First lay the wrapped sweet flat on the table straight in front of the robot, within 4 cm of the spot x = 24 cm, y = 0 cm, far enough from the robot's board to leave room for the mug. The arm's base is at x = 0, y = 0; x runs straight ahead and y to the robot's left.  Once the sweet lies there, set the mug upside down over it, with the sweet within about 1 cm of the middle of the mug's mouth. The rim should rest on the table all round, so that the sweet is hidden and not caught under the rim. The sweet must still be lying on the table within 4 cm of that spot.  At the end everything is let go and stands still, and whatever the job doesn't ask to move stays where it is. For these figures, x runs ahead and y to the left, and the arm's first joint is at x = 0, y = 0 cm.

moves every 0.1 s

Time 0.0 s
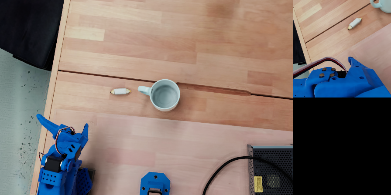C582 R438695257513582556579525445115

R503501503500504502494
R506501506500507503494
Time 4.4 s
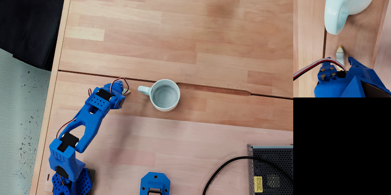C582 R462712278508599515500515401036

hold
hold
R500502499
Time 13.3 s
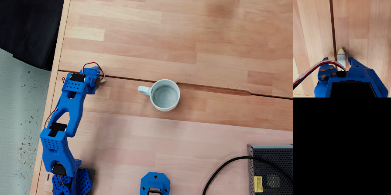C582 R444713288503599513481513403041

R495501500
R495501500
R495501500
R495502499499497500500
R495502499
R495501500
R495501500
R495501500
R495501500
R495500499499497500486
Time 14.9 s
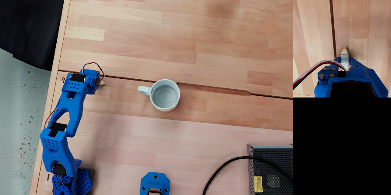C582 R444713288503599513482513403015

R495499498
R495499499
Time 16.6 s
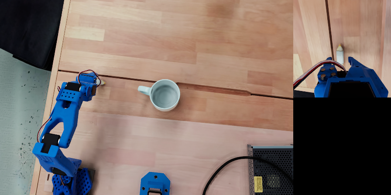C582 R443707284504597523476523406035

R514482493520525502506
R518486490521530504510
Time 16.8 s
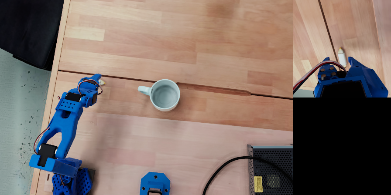C582 R446705282509593535458535416040

R520488490521532505507
R521489490522532506510
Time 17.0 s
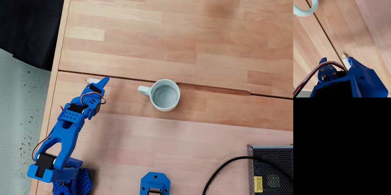C582 R451703280515588546438544435045

R521489490523531506507
R520490489524530507512
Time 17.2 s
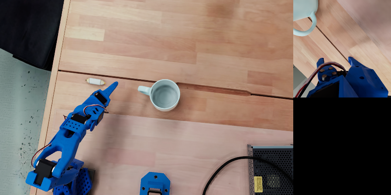C582 R455702278522580555423550459051

R521491490524530508509
R521492490525529508517
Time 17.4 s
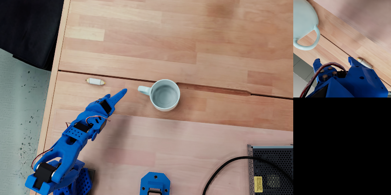C582 R459701276531571563414550486059

R521494489526528508513
R521497488526526508522
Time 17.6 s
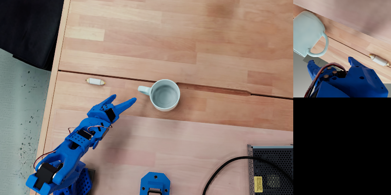C582 R464699274541559570412546514070

R521500487525525509516
R520502486526524510524
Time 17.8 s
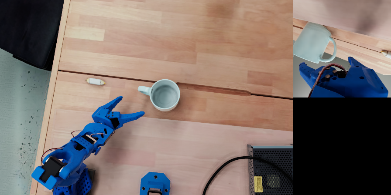C582 R468698271551547572414535538084

R520502487527522509517
R519503487526519508523
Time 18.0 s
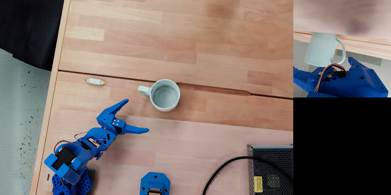C582 R472699268559537572420520556098

R519502488526517507515
R515501493519512504514
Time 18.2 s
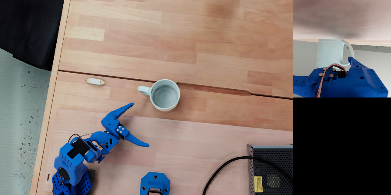C582 R475700266566528570426506567109

R510500496512507502507
R506498500507503501500
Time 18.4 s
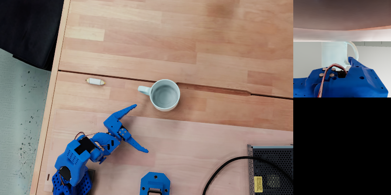C582 R477700265568524569429501570114

R503497501503501500500
R502497502
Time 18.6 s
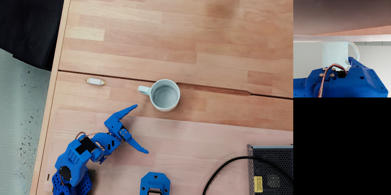C582 R477700265569524569429500571114

R502497502
R501497503
R501497503
R501497503
R501497502
R502497502
R501497502
R501497502
R501498502
R501498502
R501497502
R505497506503500497500
R509497509505500495500
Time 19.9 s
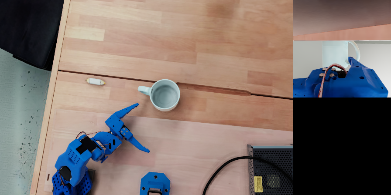C582 R478700266569521569429500571114

R514499515506500493500
R517498520508499491500
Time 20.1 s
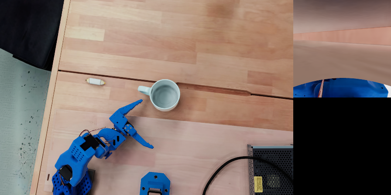C582 R482700269570513570429500571114

R514499521508498492500
R509499521507497493500
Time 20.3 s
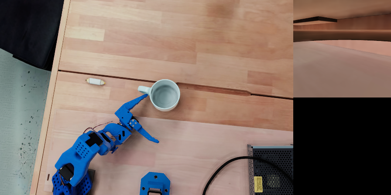C582 R485699272571505571429500571114

R508499521505497495500
R508499522504497496500
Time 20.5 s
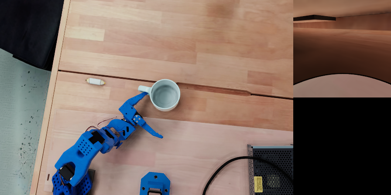C582 R487699276570500571429500570114

R506498523503496496500
R504498523503496497500
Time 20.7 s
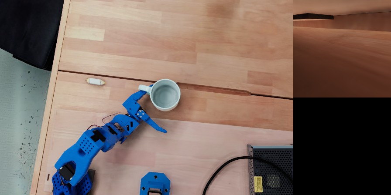C582 R490699279570497572428500570114

R498499524502494498500
R493498526500493499500
